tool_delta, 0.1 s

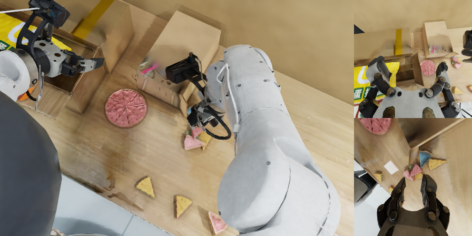R 52 892 350, -26 97 3, 81 20 54, 41. L -207 750 467, 48 56 68, 82 0 -58, 120. Camera 965, 0 93 37, 100 0 0

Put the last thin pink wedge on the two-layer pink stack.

R500504501499502518501
